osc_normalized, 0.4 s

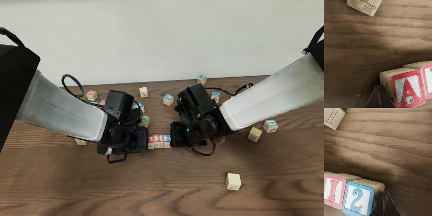R 390 -26 23, 46 35 -81, 17 -94 -31, 0. L 385 80 15, 45 -35 -82, -17 -94 30, 0. Camera -1 43 491, 76 -5 -65, -8 -100 -1

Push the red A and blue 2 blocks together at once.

[-0.066, -0.176, 0.179, 0.003, 0.000, 0.012, 1.00, -0.062, 0.176, 0.178, -0.007, 0.007, -0.008, 1.00]
